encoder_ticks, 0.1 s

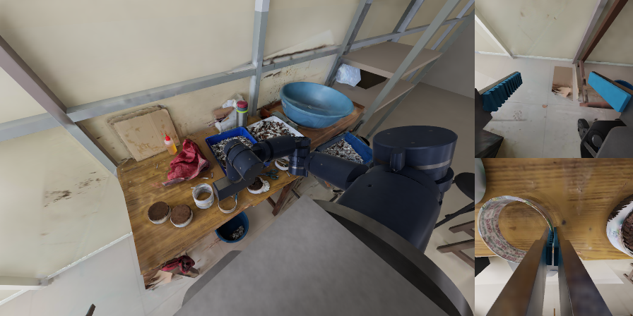R joints 148 -74 16 107 63 -104 -88, 384 -241 28, -1 0 -100, -13 -99 0, 2. L joints -49 -92 104 -120 24 36 -19, 414 424 -108, 72 -1 -69, 0 -100 1, 92. Torso joints 557. Base. Head -38 50. Camera 139 -50 656, 51 -41 -76, -62 -78 1
3734,1202,2230,3270,2762,862,1043,2,1485,997,3234,685,2324,2455,1831,92,557,0,0,2048,1615,2616

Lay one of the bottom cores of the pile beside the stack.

3708,1192,2250,3261,2736,847,1027,0,1485,997,3234,685,2324,2455,1831,92,557,0,0,2048,1616,2615
